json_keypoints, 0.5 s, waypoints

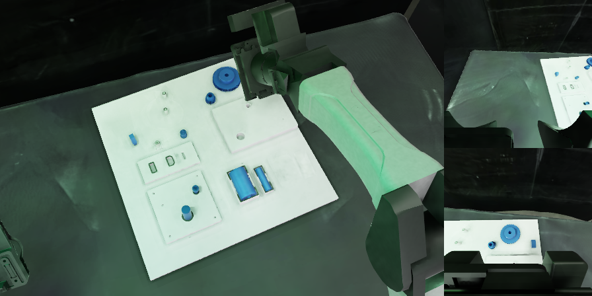R 555 -202 97, 66 7 -75, 8 -100 -2, 34. L 340 254 222, 76 1 -66, 1 -100 0, 73. Camera 157 -8 767, 40 -13 -91, -31 -95 0
{"right": {"points": [476.1, -209.6, 187.0, 553.3, -174.7, 97.7, 557.6, -228.9, 96.8]}, "left": {"points": [249.6, 253.1, 301.0, 340.9, 207.6, 222.5, 339.7, 300.7, 222.3]}}

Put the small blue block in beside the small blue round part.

{"right": {"points": [510.4, -246.0, 176.7, 588.3, -210.6, 88.3, 593.9, -264.5, 88.2]}, "left": {"points": [249.6, 253.2, 300.6, 340.6, 207.6, 221.8, 339.6, 300.7, 221.8]}}
